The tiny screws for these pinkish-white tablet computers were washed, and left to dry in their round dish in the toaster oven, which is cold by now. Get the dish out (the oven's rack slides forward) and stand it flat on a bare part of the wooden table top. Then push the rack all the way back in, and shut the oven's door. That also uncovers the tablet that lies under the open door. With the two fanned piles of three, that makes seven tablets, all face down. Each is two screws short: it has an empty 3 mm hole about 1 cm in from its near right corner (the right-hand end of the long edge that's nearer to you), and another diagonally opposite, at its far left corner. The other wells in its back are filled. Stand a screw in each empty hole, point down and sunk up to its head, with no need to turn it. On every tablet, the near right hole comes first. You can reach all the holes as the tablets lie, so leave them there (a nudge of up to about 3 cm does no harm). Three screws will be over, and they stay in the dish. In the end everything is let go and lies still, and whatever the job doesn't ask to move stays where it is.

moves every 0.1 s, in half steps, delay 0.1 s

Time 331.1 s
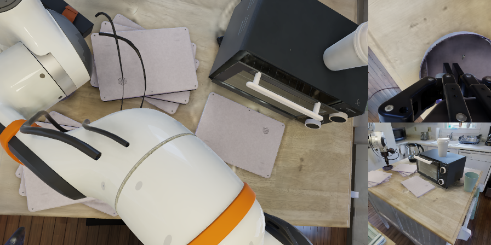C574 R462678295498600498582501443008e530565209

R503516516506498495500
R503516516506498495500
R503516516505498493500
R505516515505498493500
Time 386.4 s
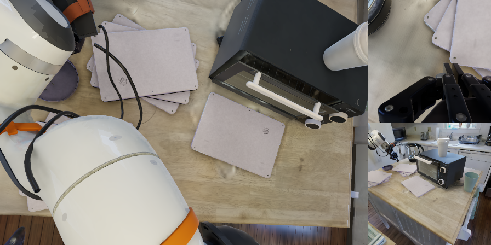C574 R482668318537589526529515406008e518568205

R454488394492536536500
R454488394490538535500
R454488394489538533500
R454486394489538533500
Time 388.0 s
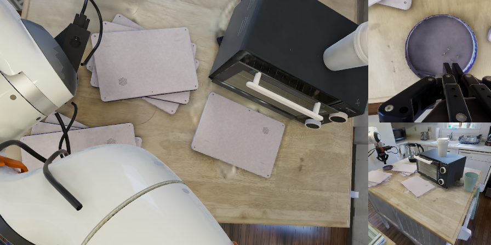C574 R460668289502600502475503403008e525553200

R499492459497506505500
R503490463
R504488468
R505488469
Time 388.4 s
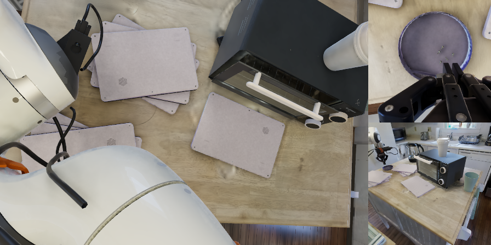C574 R459669288500600501472501404008e525553200

R504488470
R507490471
R508496475
R507504481
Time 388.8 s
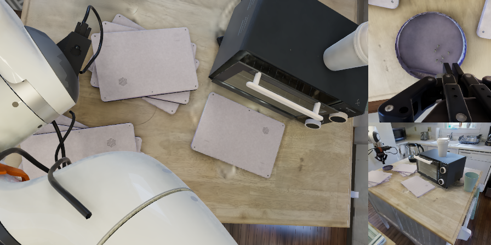C574 R459667286499600501471501404008e526551199

R505508490
R502508499
R500506503
R497502505
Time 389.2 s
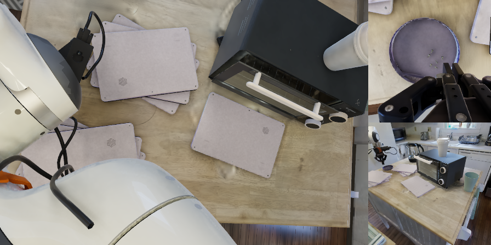C574 R460667283500600500471500404008e527549198

R497502505
R497502505
R497502505
R497502505
R497502505
R497502505
R497502505
R501524504
R505542503
R508554501
R513556500
R514546501
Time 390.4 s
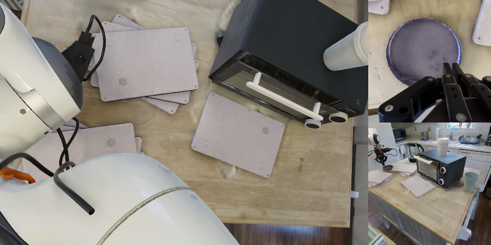C574 R460672283499600500471500404008e527551199

R514536501
R513528502505498496500
R513524502503498495500
R513520502503498495500
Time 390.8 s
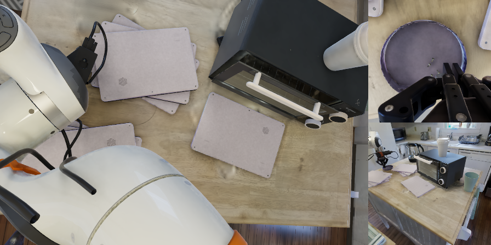C574 R461677283498600499470499404008e526553201

R513518502503498495500
R511514504506498495500
R510512505506498495500
R511510504505498493500
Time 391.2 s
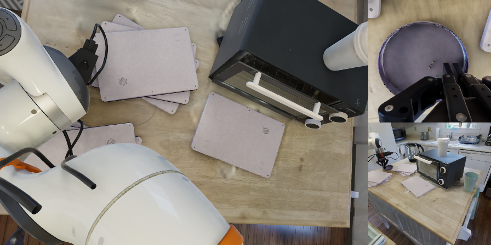C574 R461679283498600499470499404008e526555202

R511510501503498495500
R510508502503498495500
R510508502503498495500
R511508504503498495500
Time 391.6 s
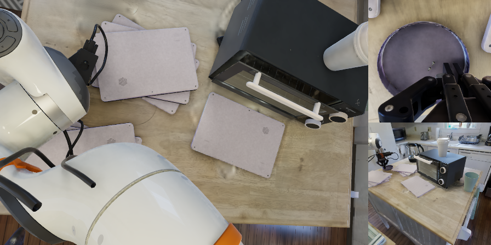C574 R461680283498600499471499404008e526555202

R511508504505498493500
R508506503503500495500
R504504502
R503504500
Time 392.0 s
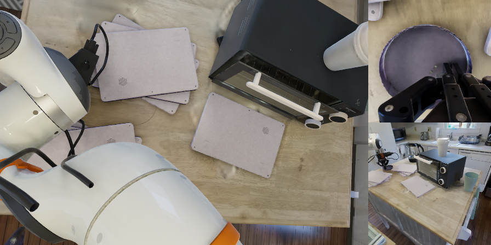C574 R462681283499600500471500404008e526555202

hold
hold
hold
hold
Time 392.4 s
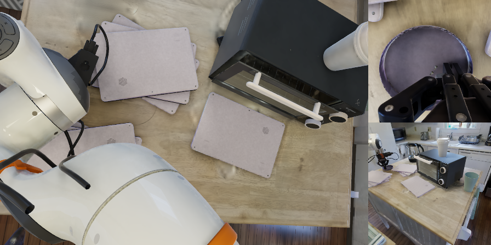C574 R462681283500600501471501404008e526555202

R500502500
hold
R500502500
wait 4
R500502500500500500492
R500502500500500500492
R500502500500500500494
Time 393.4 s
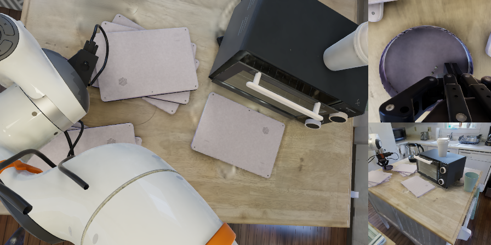C574 R462681284500600501471501404004e525555202

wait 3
R500476500
R500450500
R498422494495510504498
R497398487491520508498
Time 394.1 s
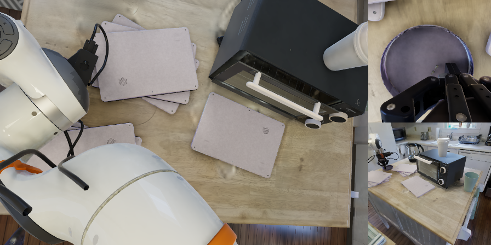C574 R462681284500600501471501404002e525555202

R499412474481532511498
R500434466475540514498
R500460460470544515498
R496476459466546516498
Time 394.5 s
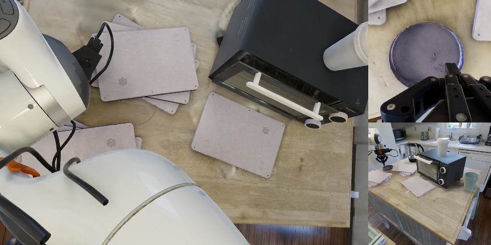C574 R461670284496600499459497409002e528551200

R492482457465548514498
R489482459465548514498
R486480462464546513498
R482480463462546514498
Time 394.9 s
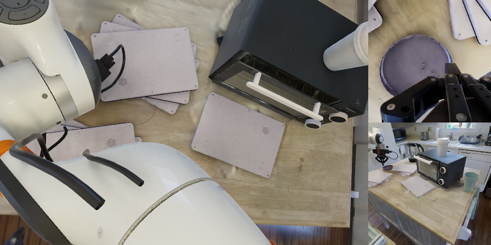C574 R462669280488598487437482425002e531550200

R480480464461546513498
R478480469459546511498
R477480470459544511498
R475480471458544510498
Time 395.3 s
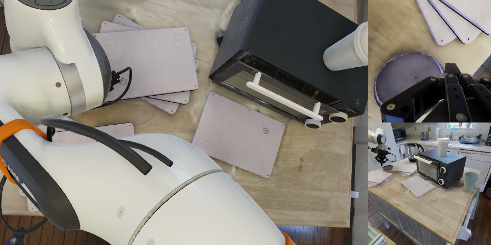C574 R461669276480595476422470446002e532551202

R475478471457544511498
R475476471455544509498
R475476471455542509498
R475474471454542508498
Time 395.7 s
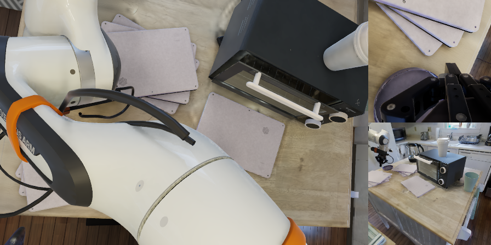C574 R460669273472590466412462471002e534554204

R474472472453540506498
R474472472454540505498
R472470474453538503498
R472470474451538505498
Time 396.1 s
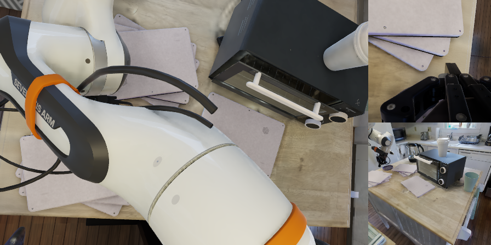C574 R459669269465583456408460498002e535557206

R472468474450536503498
R474468475450536503498
R475466477449534502498
R475466477448534500498
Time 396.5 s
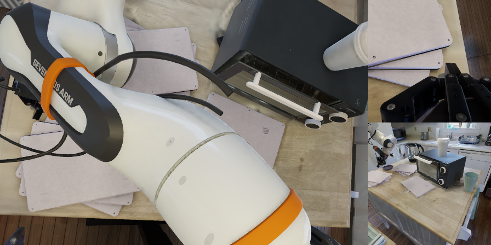C574 R458669266458574447409465524002e536560208

R476464478448532500498
R475464480448532500498
R475462480448530497498
R476462481446528496498
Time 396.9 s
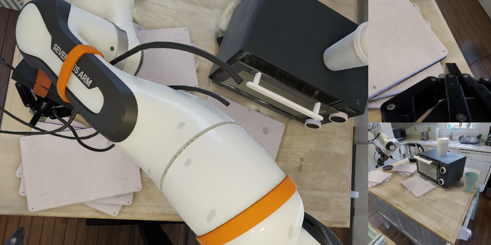C574 R457668262452563439414478545002e537565211

R477468483448526497498
R477474485452522499498
R480476488459518501498
R483480496470512505498
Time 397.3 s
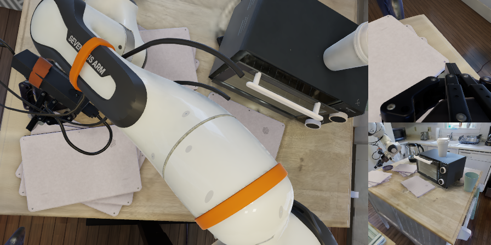C574 R456669259448553433420495559002e538570213

R484480500481508508498
R484476503487504509498
R485472505491502511498
R485470505491502511498
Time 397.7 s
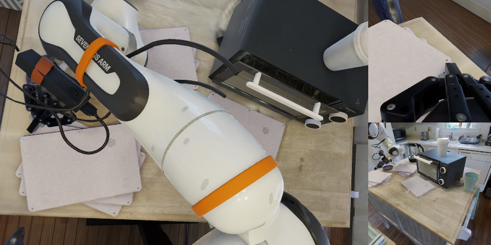C574 R455672258446549432422501563002e538573214

R484468503492502509498
R486466502492500509498
R486464502493500511498
R486464502493500511498
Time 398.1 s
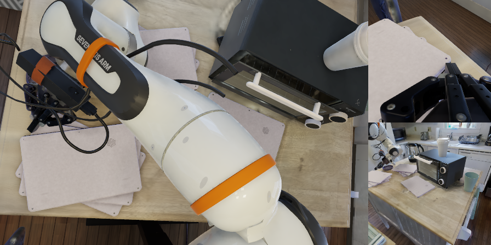C574 R455672259446549432422501563002e538574215

R487464500493500511498
R486464499493500511498
R487470500495500510498
R491480502495500507498
R496490501
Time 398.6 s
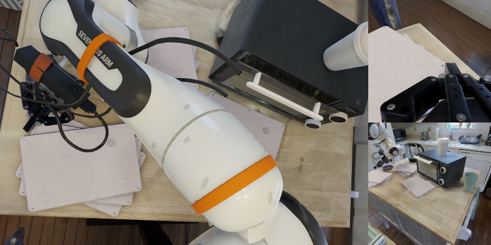C574 R454669258444546431422500563002e538574215

hold
hold
hold
hold
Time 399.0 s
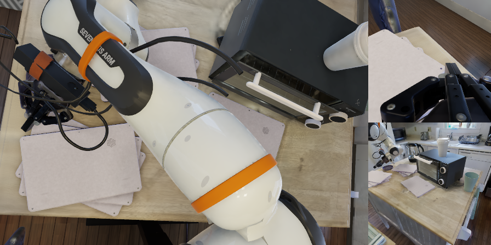C574 R453668259444544430422500563002e538575215

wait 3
R495504485
R489508475
R486510465
R486514462
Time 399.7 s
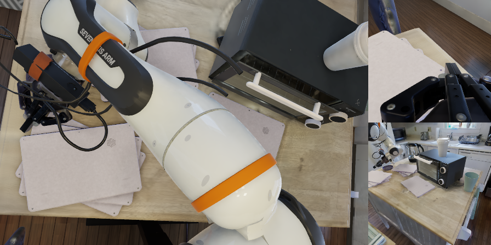C574 R453668258443543430422500563002e538575215

R487514466
R491514471506502498498
R495510478506502498498
R500510484507502496498
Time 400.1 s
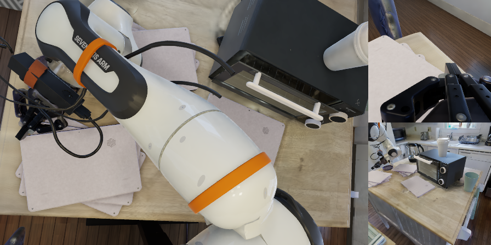C574 R450669254443541428422501562002e538575215

R502510490509502498498
R503510492509502498498
R503508492509502498498
R503506492507502496498
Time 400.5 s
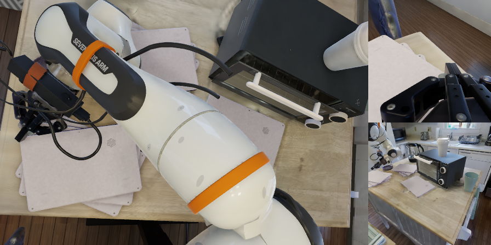C574 R450670253443541429422501562002e538575215

R503506492507502496498
R503506492507502496498
R503506492507502496498
R505504490506500498498
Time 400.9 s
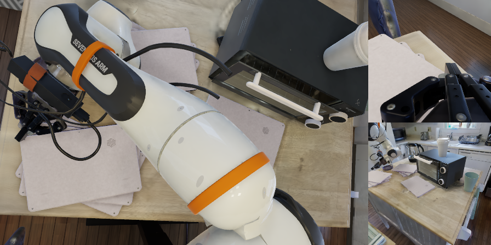C574 R450670253443542430422500563002e538574215

R505504488
R505506490
R505508493
R502508496
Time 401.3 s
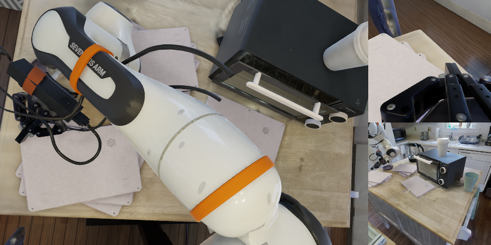C574 R450670252443544430422500563002e538572214

R500506500
R497502503
R495502504
R495500504
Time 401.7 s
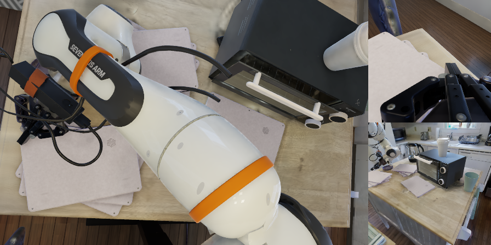C574 R451671251443544430422500563002e538571214

R497502505
R497502505
R497502505
R498502504
R498502504
R498504504
R498504501
R498506501
R500506500
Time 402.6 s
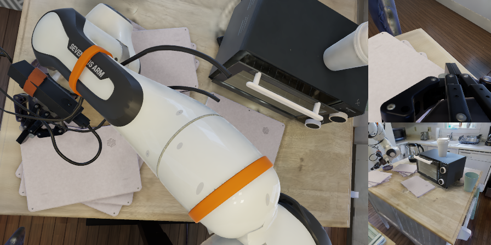C574 R450671252443544431422499563002e538571214

hold
hold
hold
hold
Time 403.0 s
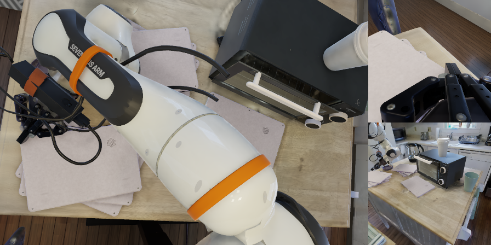C574 R450672252443544431422500563002e538572214

hold
R502498499
hold
R502500499
hold
hold
hold
hold
R502502499
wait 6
R500502500
hold
hold
hold
hold
hold
R500500500
R501500502
hold
hold
R501500502500500500514
R501500502500500500512
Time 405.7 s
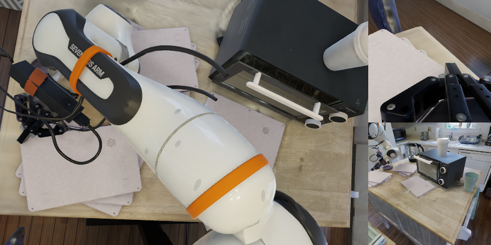C574 R450672252443544430422500563002e538573214

R500498500500500500510
hold
R500496500
R500492500
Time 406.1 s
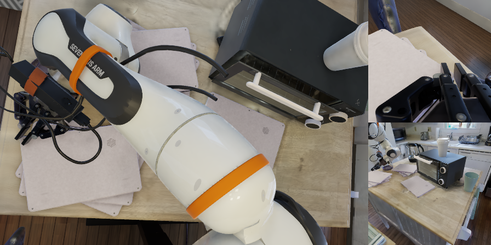C574 R450672252444544430422499563014e538573214

R505480506506500495500
R510470512514502488500
R520462520524502479500
R526460528535502470500
R532462528543502464500
R536464524546502461500
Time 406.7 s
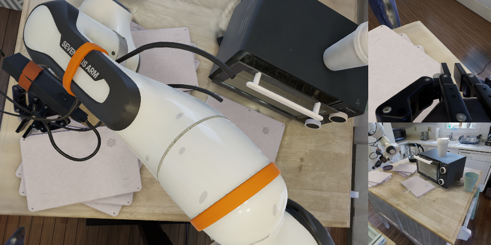C574 R452668257447554435422499562014e537568212

R532474510535504470500
R526486496521504482500
R523498490512504490500
R521508490508504493500
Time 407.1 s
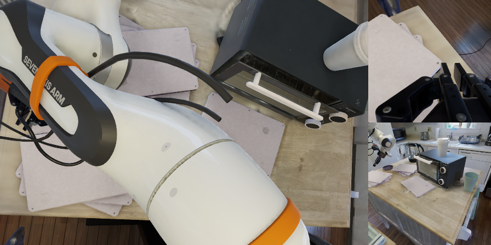C574 R454663260455569444421499562014e535558206

R518510493506504495500
R515506493505504496500
R511502491
R508500488
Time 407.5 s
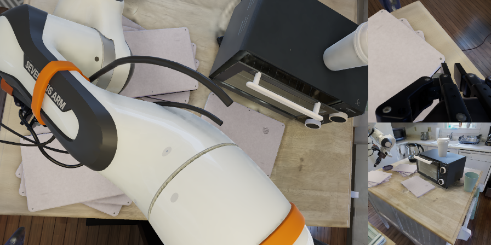C574 R456665261456571446422500563014e535556206

R504500489
R499500493
R497502497
R496502501
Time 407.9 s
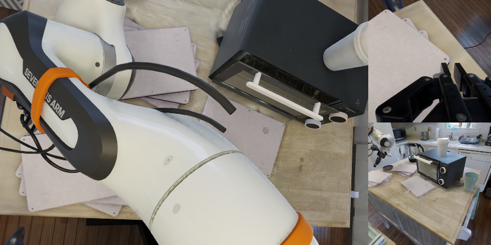C574 R457664259457572446422500563014e535554204

R497502503
R495500504
R495500504
R494500502
R494500502
R494500502
R495500504
R497500503
R497502503
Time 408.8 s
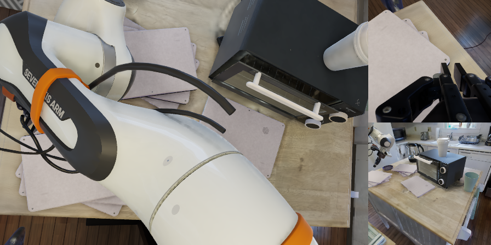C574 R457664259456572446422500563014e535554204

R497502503
R499494508507494502494
R500488513513488502494
R504488520522480505500
R509492526531472505500
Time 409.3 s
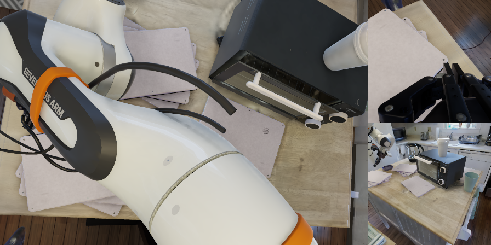C574 R456664260456573447421496561008e535554204

R515496527537466503500
R518498527538462502500
R518498527540460500500
R518496527540460500500
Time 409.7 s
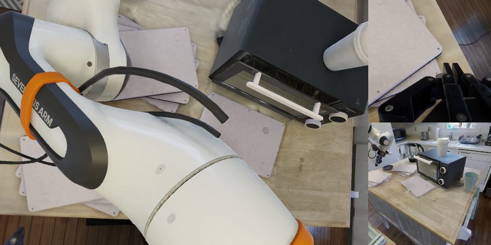C574 R456664264460579453413484547008e534553203

R518496527538458499500
R519496526537458497500
R520496523537456497500
R518496524534456497500
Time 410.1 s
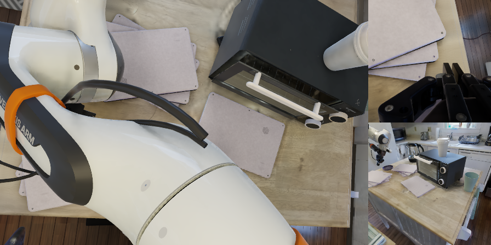C574 R458665269467586461406475525008e533552202

R520496523534456497500
R521496524533456495500
R521496524534454494500
R521496524533454493500
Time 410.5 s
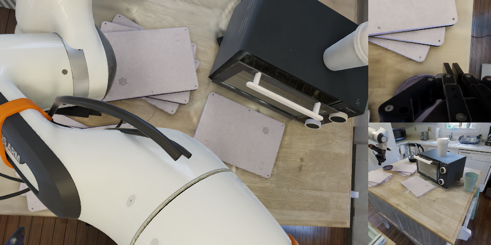C574 R459665274474591469404473501008e532551201

R520496523532452491500
R520494523532452491500
R520494523531452490500
R521494524529452491500
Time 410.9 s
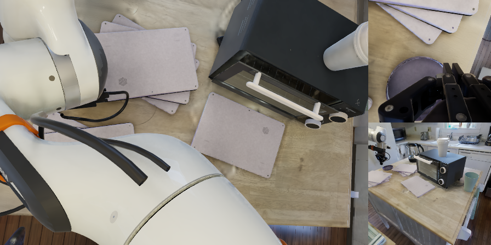C574 R460666278480595477405476479008e531551201

R522494523528452489500
R522494526528452487500
R522494526527452485500
R520494523525454486500
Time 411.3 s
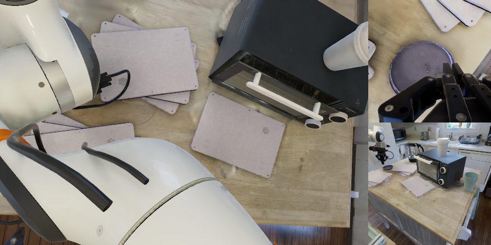C574 R461666282488598486412483455008e530551200

R518494518519464489500
R519496516516470489500
R520502514516474489500
R519504516516474489500
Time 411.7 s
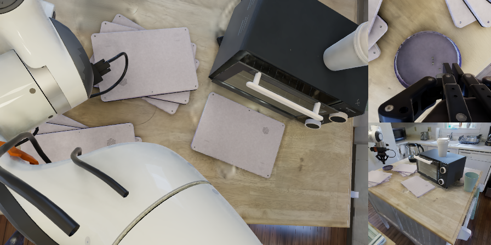C574 R462666285494600493422491438008e529551200

R516508515515474490500
R515508511512478492500
R512506508509486492500
R512504505508490493500
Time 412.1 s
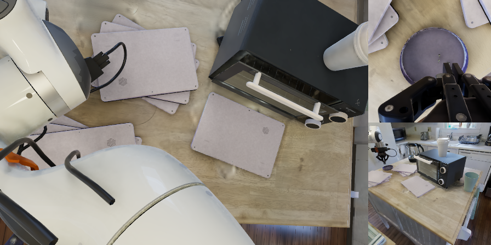C574 R463667287498600498429497430008e528551200

R511502504506494495500
R510502505505494496500
R510500505505494496500
R508500503505496496500
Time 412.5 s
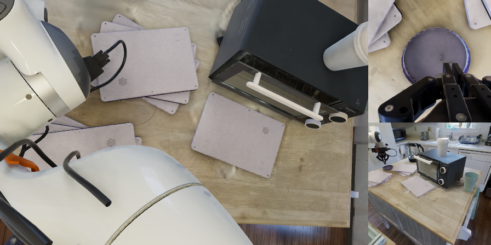C574 R463667287499600499430498428008e528551200

R506500500
R504500499
R503498497
R502496499
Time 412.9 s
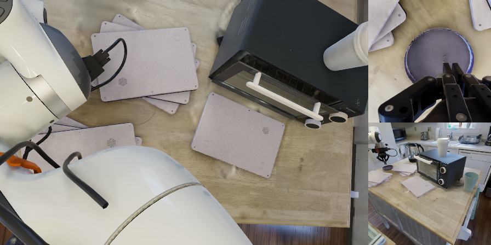C574 R464668288500600500432500427008e528551200

R502494499
R502494499
R502494499
R502496499
R503498497
hold
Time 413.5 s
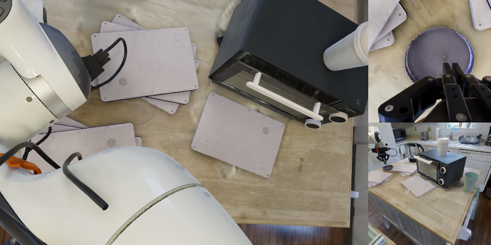C574 R464668288500600501432501427008e528551199

hold
hold
hold
hold
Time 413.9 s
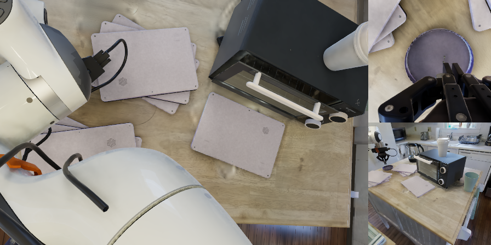C574 R464668287501600500431501427008e528550199

hold
R503522497
R505540493
R506552492
R505556496
R500548500
R495544504
